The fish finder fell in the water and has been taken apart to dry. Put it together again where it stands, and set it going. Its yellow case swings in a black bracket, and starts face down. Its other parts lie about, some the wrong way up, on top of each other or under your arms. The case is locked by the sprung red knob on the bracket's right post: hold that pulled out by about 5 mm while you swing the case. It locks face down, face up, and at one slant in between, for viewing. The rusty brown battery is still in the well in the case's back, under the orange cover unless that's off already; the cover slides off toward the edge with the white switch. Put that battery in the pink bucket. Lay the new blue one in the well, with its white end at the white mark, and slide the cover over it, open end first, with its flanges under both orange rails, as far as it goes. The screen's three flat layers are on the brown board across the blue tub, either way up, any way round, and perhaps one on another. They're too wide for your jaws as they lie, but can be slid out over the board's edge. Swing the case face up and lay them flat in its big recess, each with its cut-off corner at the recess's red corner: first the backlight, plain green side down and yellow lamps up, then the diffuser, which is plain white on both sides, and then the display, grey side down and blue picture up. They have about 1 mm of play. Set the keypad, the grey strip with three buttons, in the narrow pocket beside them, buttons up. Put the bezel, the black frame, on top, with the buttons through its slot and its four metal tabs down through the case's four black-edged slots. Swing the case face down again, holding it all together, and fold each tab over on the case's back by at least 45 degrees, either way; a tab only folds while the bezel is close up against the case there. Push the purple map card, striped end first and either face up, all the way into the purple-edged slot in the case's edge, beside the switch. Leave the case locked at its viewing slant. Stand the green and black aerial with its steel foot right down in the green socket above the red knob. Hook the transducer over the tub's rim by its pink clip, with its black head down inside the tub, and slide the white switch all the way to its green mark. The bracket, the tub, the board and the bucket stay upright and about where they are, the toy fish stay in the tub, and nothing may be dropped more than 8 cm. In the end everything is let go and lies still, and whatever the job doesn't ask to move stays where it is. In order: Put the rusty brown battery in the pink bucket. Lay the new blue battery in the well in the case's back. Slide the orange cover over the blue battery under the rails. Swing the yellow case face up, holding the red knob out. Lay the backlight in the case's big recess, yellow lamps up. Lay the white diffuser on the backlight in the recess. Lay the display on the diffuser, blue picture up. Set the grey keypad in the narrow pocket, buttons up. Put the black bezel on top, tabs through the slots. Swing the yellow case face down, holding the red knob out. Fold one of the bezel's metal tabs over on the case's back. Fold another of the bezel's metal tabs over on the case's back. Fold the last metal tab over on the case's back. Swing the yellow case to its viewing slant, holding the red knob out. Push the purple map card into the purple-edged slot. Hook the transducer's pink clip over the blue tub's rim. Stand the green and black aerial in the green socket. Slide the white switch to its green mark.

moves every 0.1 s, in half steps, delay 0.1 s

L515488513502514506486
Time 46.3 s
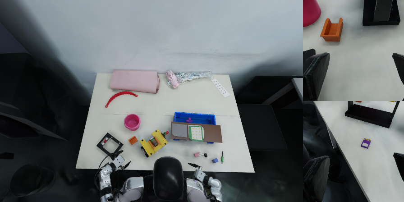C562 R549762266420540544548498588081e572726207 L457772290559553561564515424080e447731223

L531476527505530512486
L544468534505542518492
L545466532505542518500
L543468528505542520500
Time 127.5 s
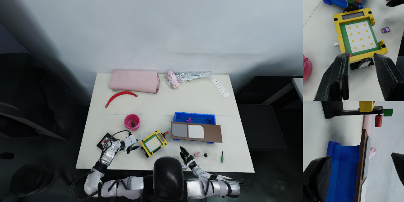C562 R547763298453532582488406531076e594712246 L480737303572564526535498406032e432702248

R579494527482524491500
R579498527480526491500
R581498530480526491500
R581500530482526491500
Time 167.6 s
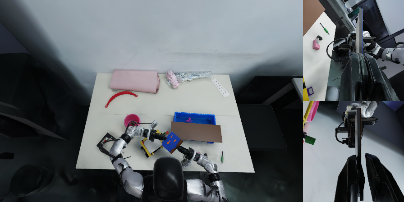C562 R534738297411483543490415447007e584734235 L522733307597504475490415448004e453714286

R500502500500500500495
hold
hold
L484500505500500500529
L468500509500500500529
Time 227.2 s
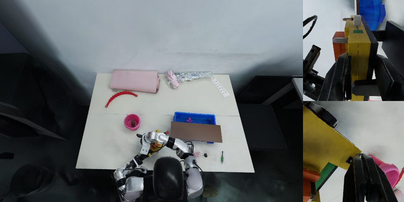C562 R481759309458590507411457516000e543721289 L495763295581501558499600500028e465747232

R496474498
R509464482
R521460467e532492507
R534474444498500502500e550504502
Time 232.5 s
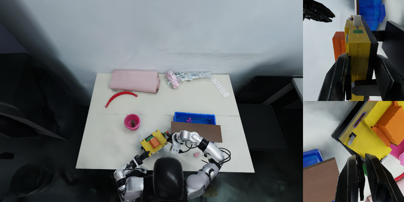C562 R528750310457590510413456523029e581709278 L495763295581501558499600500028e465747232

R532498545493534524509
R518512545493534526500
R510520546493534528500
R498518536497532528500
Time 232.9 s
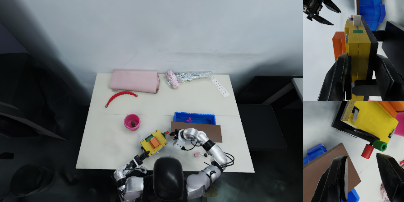C562 R532752317448584516427446542038e584711275 L495763295581501558499600500028e465747232

R491512528501532530500
R487506519503532530500
R485504517505532530500
R479508519507526526500
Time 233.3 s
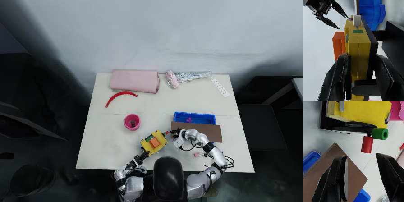C562 R530755320438574527447436556038e585715272 L495763295581501558499600500028e465747232

R475510519507518520500
R475512519507512512500
R482508511504506508500
R486510509
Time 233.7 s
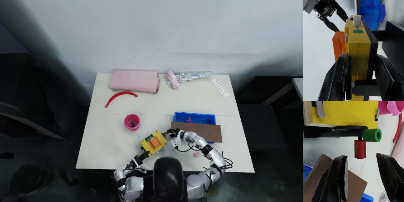C562 R526757323434566535461429559038e584718272 L495763295581501558499600500028e465747232

R488512505
R486514505
R490512504
R488510505
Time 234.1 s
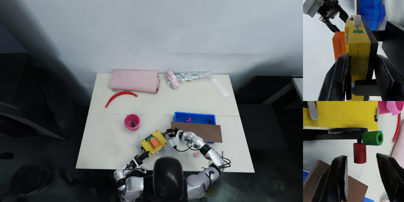C562 R524759324434566535461429559038e583720272 L495763295581501558499600500028e465747232

R488508505
R488508505
R492506504
R494502502
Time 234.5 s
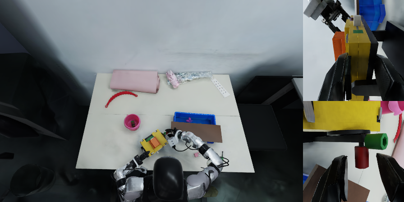C562 R523760325434566535461430560038e582721273 L495763295581501558499600500028e465747232

R494500500
R494498498
R494498500
R494498498
R496498498
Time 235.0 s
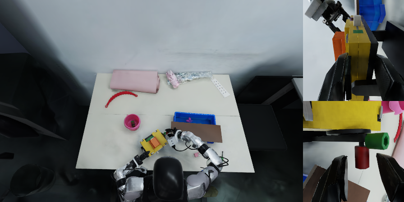C562 R523760325434566535461429559038e582721273 L495763295581501558499600500028e465747232

hold
hold
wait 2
R500500502500500500491
R500500502500500498491
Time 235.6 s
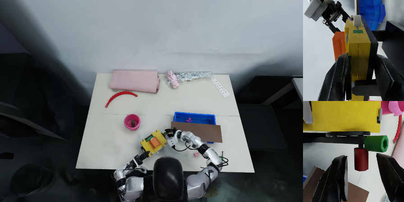C562 R523760325434566535461429558033e582721274 L495763295581501558499600500028e465747232

R500500502500500498482
R500502500498502500482
R500502500498502500484
R500500500500500500488
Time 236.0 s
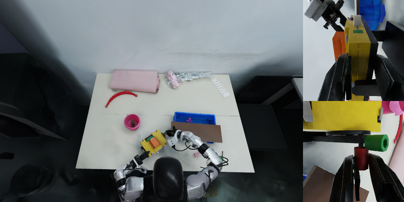C562 R523760325434567535460430559016e582721274 L495763295581501558499600500028e465747232

R504500504500500500489
R508500508500500500493
R508500508500500500493
R510500510500502500493
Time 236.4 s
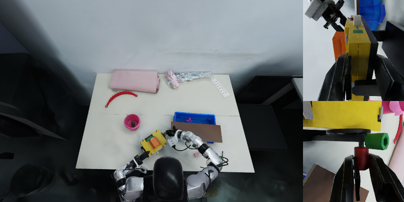C562 R524760325434567535459429558016e582721274 L495763295581501558499600500028e465747232

R512500509
R515500511
R515500511
R512500509
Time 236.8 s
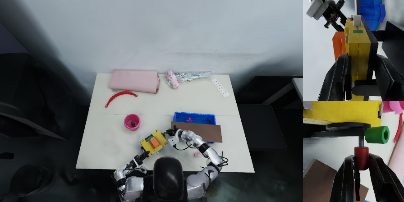C562 R524760326433566534459429557016e582721274 L495763295581501558499600500028e465747232

R510500508
R510500508
R510498508
R510500508
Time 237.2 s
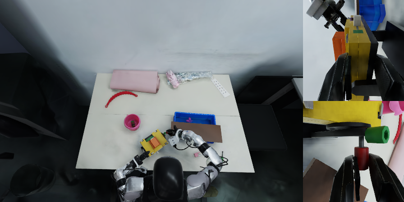C562 R524760326433566534459429557016e581721274 L495763295581501558499600500028e465747232

R510500508
R508500508
R508500506
R508498506
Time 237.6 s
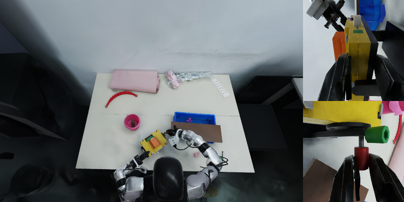C562 R524760326433566534459429558016e581721274 L495763295581501558499600500028e465747232

R508500506
R506500506
R506500506
R506500506
R506500506
R506500504
R506498504
R506500506
R506498506
R506500506502502498485 L502496500486502491490
R506500504 L502492502473502481490
R506500504 L500488500463502474490
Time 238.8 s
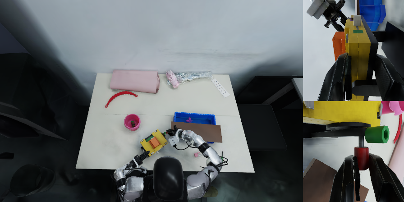C562 R524760326433566534459429558016e581721274 L495763295582501558504600493028e465747232

R506498504 L500488500463502474490e488498509
R504498504 L500486502463502474490e472490497
R504500504 L500486504463500474490
R504500504 L500486504461500472490
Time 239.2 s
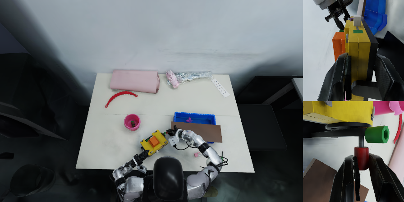C562 R524760326433566534459429558016e581721274 L495761296582501557518594472028e462747233

R504500504 L500486506461500472490
R504498504 L498486506461500470490
R504498504 L498488506461500472490
R504498504 L498488506461500472490
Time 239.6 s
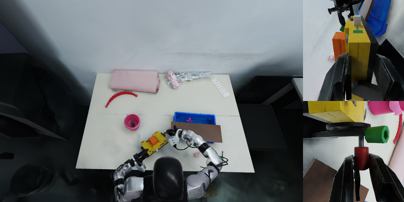C562 R524760326433566534459429558016e581721274 L495759296582501557532581452028e457744232

R504498504 L498488508461500472490
R504498504 L496488508461500472490
R504500504 L496490508461500472490
R504500504 L496492508463500474490
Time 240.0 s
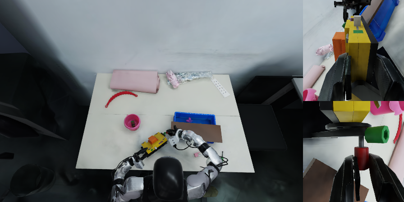C562 R524760326433566534459429558016e581721274 L494757298583501556545559433028e452741232

R504498504 L496492508463500474490
R504498504 L496492508461500474490
R504498504 L494492510461500472490
R504498504 L494494510461500472490
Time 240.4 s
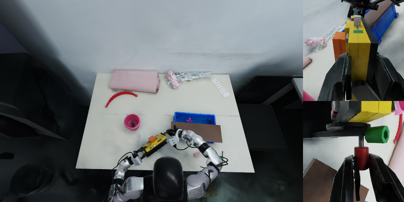C562 R524760326433566534459429558016e581721274 L493756299582501557552539424028e449739232

R504498504 L494494510463500472490
R504498502 L494496510463500472490
R504498504 L494496510461500474490
R504498504 L494498510461500474490
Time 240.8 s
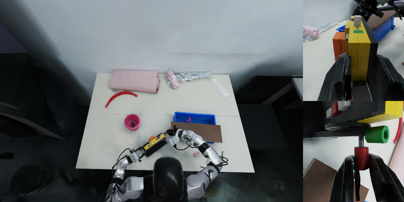C562 R524760326433566534459429558016e581721274 L492756301582501557556512418028e447737233

R504498504 L494498510461500474490
R504498502 L494498510463500474490
R504498502 L494500510463500472490
R504498502 L492500510463502472490
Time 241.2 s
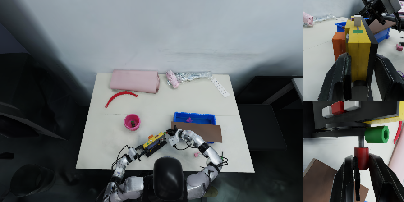C562 R524760326433566534459429558016e581721274 L491756302582501557556485419028e445735235

R504498502 L493502512463502472490
R504498504 L496502508475500483490
R504498504 L498502504488500493490
R504498502
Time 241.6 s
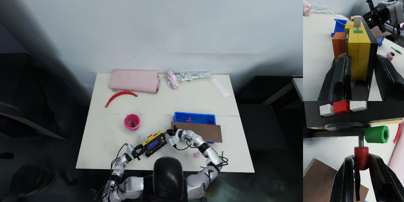C562 R524760326433566534459429558016e581721274 L490756304582500557553465423028e444735236

R504498502
R502498502
hold
hold
R504498502
R504498502
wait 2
R504498502
hold
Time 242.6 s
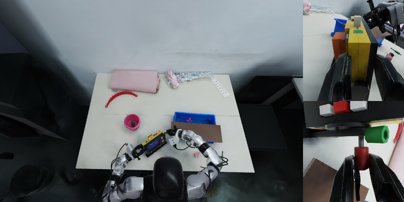C562 R524760326433566534459429558016e582720274 L490756304582500557553464423028e444735236

R500498500500500500523 L498500500498500498490
R498498498500500500523 L498500502494500496490
R506488492500498502518 L498500502492500494490
R489482470498488506500 L498500502492500494490
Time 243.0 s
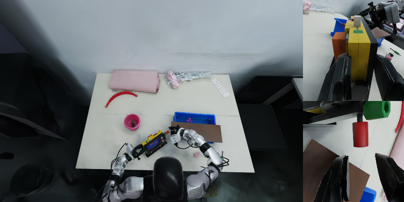C562 R529760329438568540461430560037e583719273 L490756304583500556552462424028e443735236

R493480468498488506500 L498500502494500494490
R485484467496486508500 L498500502494500496490
R485486469496486508500
R483488471496486508500 L498500502496500496490
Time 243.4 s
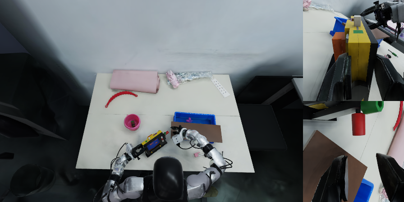C562 R533756328439568540461430559037e585717271 L490756304583501556551457425028e443734237

R483490471496488506500
R481492473496488506500
R481492473496488506500 L498500500498500498490
R481496475496488508500
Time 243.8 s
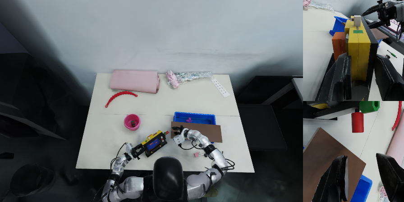C562 R534755327439568540461430559037e586716270 L490756304583500556551456426028e443734237

R477498477496488508500 L498500502496500496490
R473500477496488508500 L498500502492500494490
R473502479496488506500 L500500500498500498490
R473502479496488506500 L500498498506500504490
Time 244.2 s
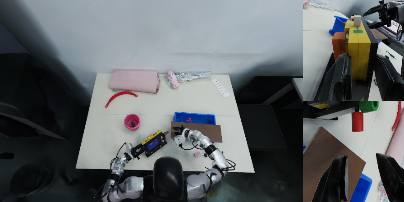C562 R535754326438568540461430559037e586715270 L489756304583500556550454427028e443734237

R475502479496488506500 L502498498506500504490
R479502483496490506500 L500498498506498504490
R487502489498494504500
R492502494
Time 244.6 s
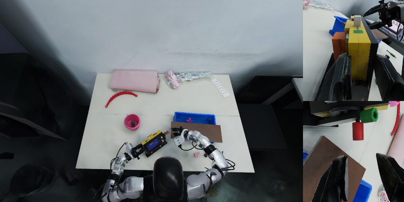C562 R532754324435566536460429558037e586716270 L490756304583501556551456426028e443734237

R498502496
hold
hold
hold
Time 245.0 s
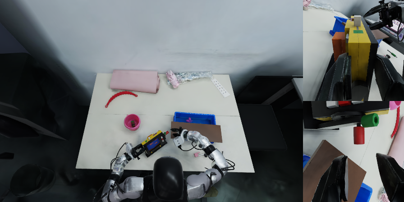C562 R531754324434566536460429558037e586716270 L490756304583501556551457426028e443734237

hold
hold
R499500486492508508527 L500500502500500500523
R499500472485518519527 L500500502500500500523
R496496462481524527516 L502500500500502500516
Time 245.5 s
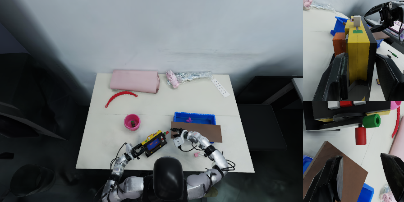C562 R532756321433565536466430563062e587716268 L489756304582501557552457426047e443734237

R494490462481526529500
R492490462481526529500
R492494462481528529500
R494498462481528527500
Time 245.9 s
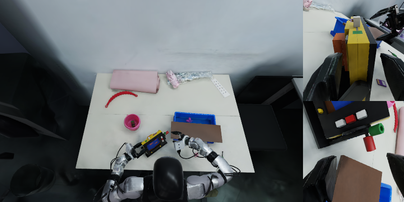C562 R531755314429558540489435575064e591715261 L489756304582500557551457426049e443734237

R496502462481528525500
R498508462481530523500
R498514460479530521500
R500518460479530521500
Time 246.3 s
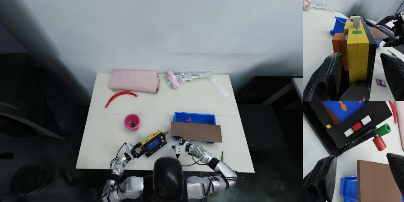C562 R531756307429553546512444582064e593714255 L489756304583501556551457426049e443734237

R502522458477530519500
R502526458477532519500
R502528456477532517500
R502534452475530517500
